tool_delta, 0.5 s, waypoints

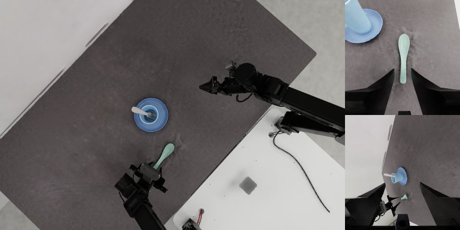R 132 921 160, -81 59 4, 59 81 7, 86. L -71 1046 -152, 30 83 46, 82 2 -58, 40. Camera 1092, 0 100 6, 100 0 0

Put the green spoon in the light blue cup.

R534545413480532437501 L503502503497503502499
